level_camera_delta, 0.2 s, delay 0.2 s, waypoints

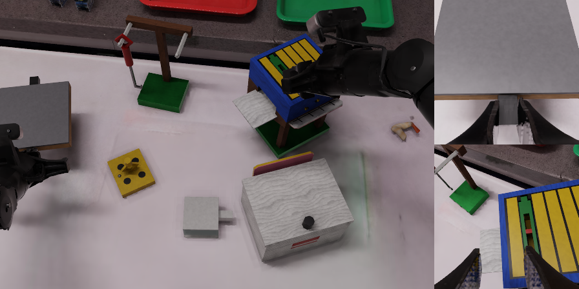R 126 519 441, -49 66 58, 86 24 45, 35. L -328 658 368, -13 66 74, 99 3 15, 16. Camera 752, 0 86 51, 100 0 0

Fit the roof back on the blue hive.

R491491471480505522501 L543436507511516505484
